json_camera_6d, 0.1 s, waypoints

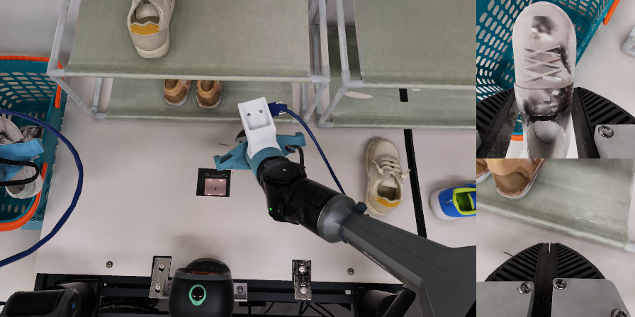R 27 -50 671, -19 -39 90, 96 -28 8, 0. L -394 5 566, -31 -13 94, 87 -44 22, 47. Camera 846, 0 -29 -96
{"right": {"position": [0.027, -0.050, 0.671], "rotation": [-0.220, -0.877, -0.427, 0.958, -0.278, 0.077], "gripper": 0.000}, "left": {"position": [-0.394, 0.005, 0.566], "rotation": [-0.384, -0.889, -0.250, 0.870, -0.439, 0.225], "gripper": 0.047}}

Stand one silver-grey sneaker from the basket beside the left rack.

{"right": {"position": [0.026, -0.051, 0.670], "rotation": [-0.217, -0.876, -0.432, 0.956, -0.280, 0.088], "gripper": 0.000}, "left": {"position": [-0.334, -0.002, 0.579], "rotation": [-0.241, -0.959, -0.150, 0.938, -0.270, 0.218], "gripper": 0.003}}
